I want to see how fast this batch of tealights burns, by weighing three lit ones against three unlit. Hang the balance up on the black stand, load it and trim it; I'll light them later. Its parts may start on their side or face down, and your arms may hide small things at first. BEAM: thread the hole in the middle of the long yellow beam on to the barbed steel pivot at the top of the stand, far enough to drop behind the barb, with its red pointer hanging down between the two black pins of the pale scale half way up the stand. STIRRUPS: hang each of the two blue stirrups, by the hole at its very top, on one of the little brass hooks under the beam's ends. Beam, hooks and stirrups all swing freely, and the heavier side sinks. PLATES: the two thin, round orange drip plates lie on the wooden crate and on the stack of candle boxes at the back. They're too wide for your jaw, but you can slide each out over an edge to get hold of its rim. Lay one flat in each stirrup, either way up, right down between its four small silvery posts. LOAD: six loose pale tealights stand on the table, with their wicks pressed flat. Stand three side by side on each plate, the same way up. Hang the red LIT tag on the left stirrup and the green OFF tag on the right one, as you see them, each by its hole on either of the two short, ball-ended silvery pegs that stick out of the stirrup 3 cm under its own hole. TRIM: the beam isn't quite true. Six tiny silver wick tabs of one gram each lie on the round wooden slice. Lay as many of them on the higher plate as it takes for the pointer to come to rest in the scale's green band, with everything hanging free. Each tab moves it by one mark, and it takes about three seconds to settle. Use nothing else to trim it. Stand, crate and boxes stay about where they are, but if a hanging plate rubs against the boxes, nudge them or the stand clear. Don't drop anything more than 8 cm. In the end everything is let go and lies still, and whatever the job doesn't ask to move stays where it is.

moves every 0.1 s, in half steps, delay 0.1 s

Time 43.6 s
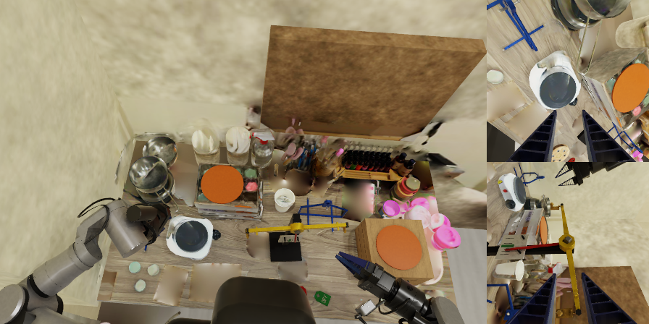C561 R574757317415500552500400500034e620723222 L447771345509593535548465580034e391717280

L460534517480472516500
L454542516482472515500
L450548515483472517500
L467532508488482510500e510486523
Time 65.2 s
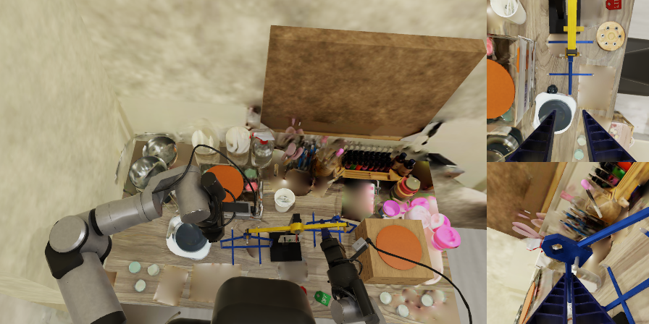C561 R575787350487512598548587496007e598748221 L492760336526596502505500400035e417700310

R499468433
R497470436
R496456430500494498494
R499438425502492498494
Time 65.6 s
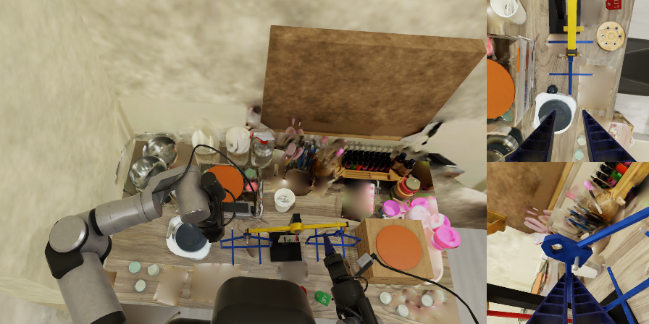C561 R574780336485513598550587496007e600740209 L492760336526596502505500400035e417700310

R501434447502492500494
R499444472500490500494
R499464496502494500494
R499486508
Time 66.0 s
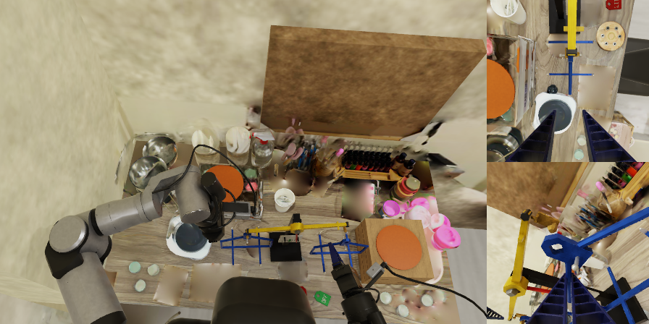C561 R575770329480512597551586500007e606730203 L492760336526596502505500400035e417700310

R498498513
R498498513
R500500512
R500498512
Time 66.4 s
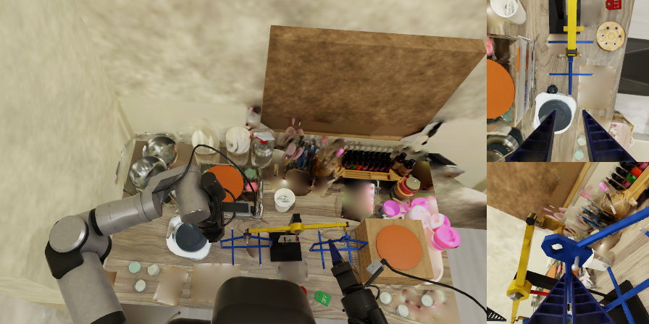C561 R574769332480511597550587500007e606731204 L492760336526596502505500400035e417700310

R501498506
hold
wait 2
R501500508
R502502514
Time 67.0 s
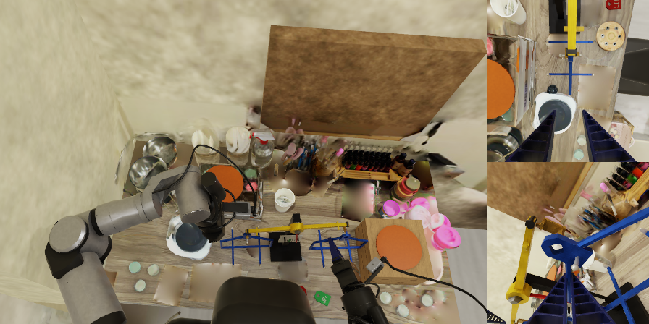C561 R574769333480511597550587500007e606732205 L492760336526596502505500400035e417700310

R501500518
R501500516
R501500516
R501500518
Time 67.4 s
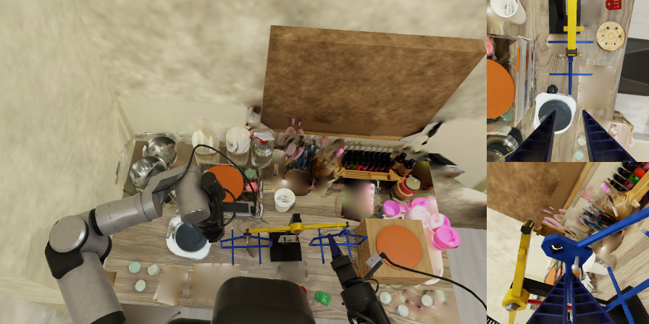C561 R574769336480511597550586500007e605734207 L492760336526596502505500400035e417700310

R499500518
R501498516
R500500510
R501504504
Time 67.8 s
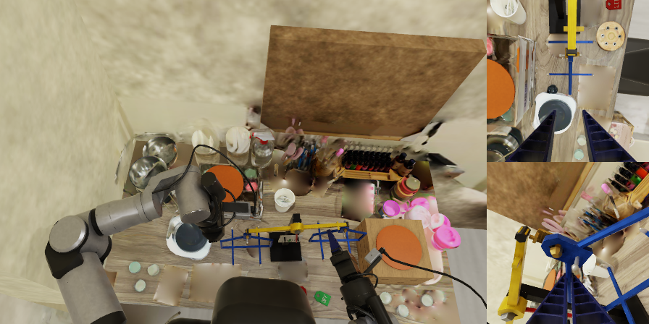C561 R574769339480511597550587500007e605736209 L492760336526596502505500400035e417700310

R500510500
R500512500
R500512500
R500508500
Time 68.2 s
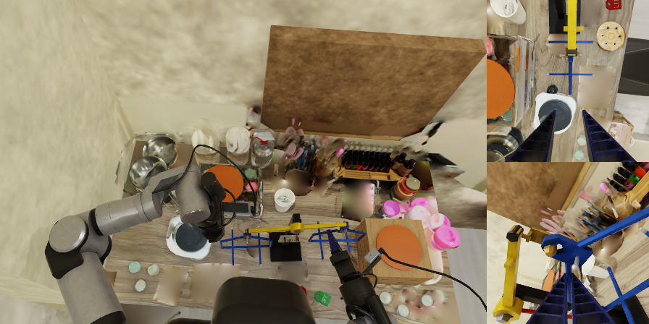C561 R574771339480511597550587500007e605736210 L492760336526596502505500400035e417700310

R498506500
hold
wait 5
R500500500500502500530 L501508520500494498505
R500500500500502500530 L501518540501488494505
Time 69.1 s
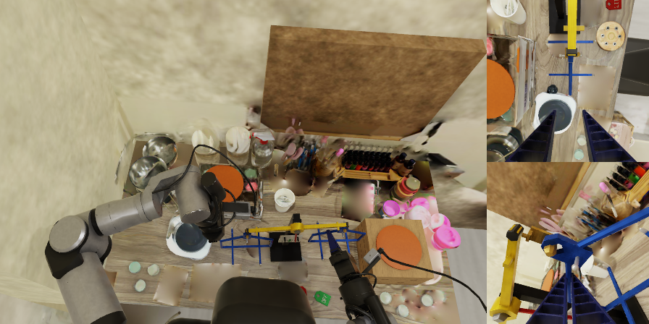C561 R574772340480511597550587500013e605737210 L493760337527596502506500400037e417700310

R502500498500500500523 L500526557500480490524
R500498498500498500505 L497530563498476488522
L497528563498478490512
R502498486 L497528563500478490526
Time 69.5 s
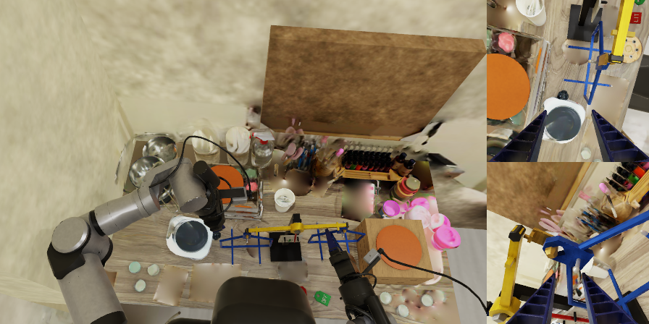C561 R574772339480511597550586500036e605736209 L493765349533594507520500402060e418704310

R505496471 L498528567500476488525
R506496464 L494528568500476488515
R507496460 L496526568500476488518
R506494454 L496526568500476488516
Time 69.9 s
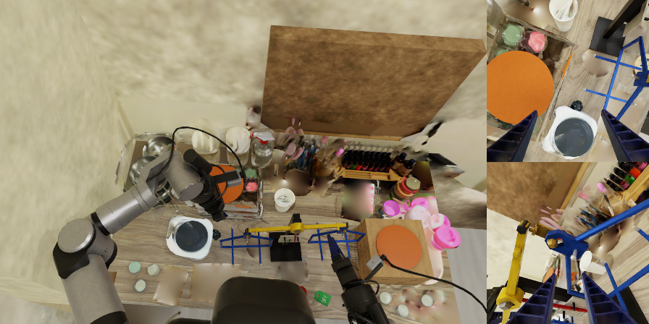C561 R576771333480511597550587500036e607731206 L492770363540591513536498407090e420708310

R506496452 L496528568500478490510e521532502
R501496445 L494528570500476490500e525532504
R497498438 L496528568500476488500
R495498436 L492526568500476490500
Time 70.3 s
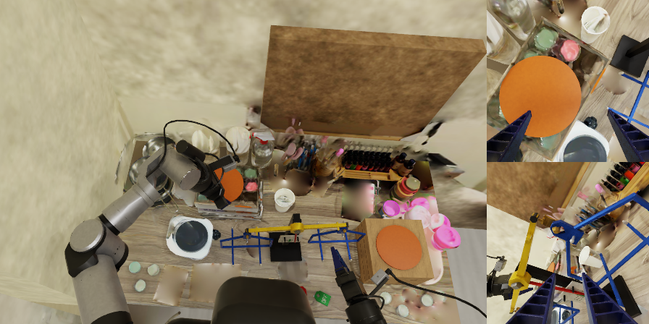C561 R577770322480511597550586501036e608723200 L492775377545587521550495413100e424713311

R497500462 L495516539499484494500
R498500476 L496514533501486496500
R496498478 L499512541503486493500
R496500478 L497516539501486494500
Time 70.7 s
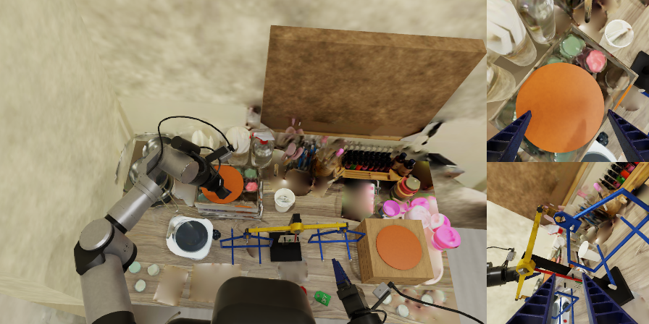C561 R576770315480511597550586500036e608718197 L491779386546585526559493419100e429715312

R497498482 L498510533501488496500
R496498487 L498508525501490496500
R496500490 L499506516500494498500
R497498496 L498506513500494498500
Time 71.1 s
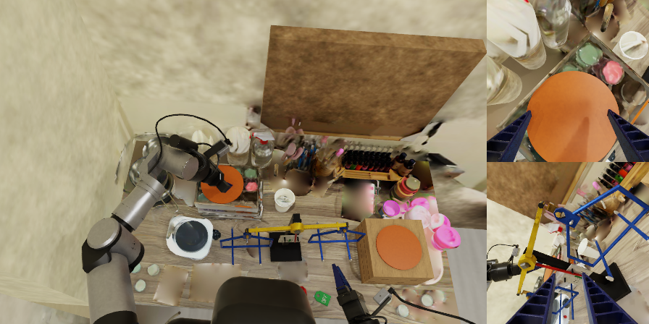C561 R576770312480511597550586500036e607716195 L491781391546583530564492424100e432716313

L500504514502494498500
L498504513
L498506511500496498500
L500504512500494498500
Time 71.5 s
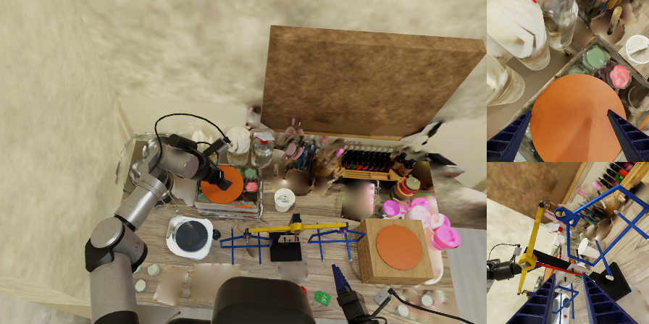C561 R576770312480511597550587500036e607716195 L491782394546583532566492425100e434716313

L500504512500494498500
L502502510
L499502504
hold
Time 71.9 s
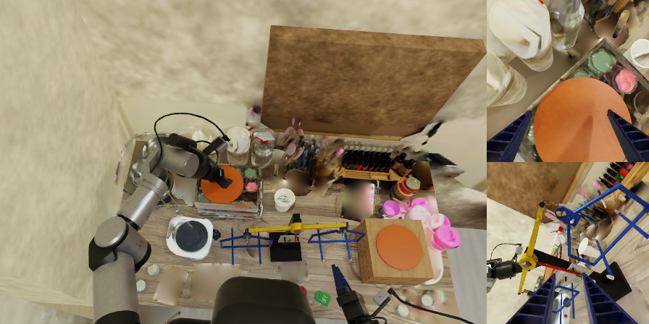C561 R576770312480511597550587500036e607716195 L491783395546582533568491427100e435716313

hold
hold
L500512502
L498528502
L496530501
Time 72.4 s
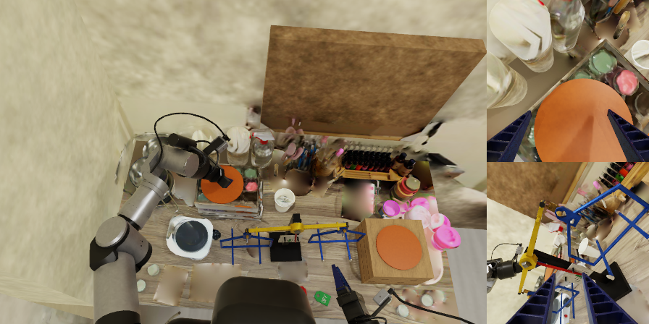C561 R576770312480511597550587500036e607716195 L491785396546582533567492427100e436717313

L496524499
L498512500
L500506498
L506502487
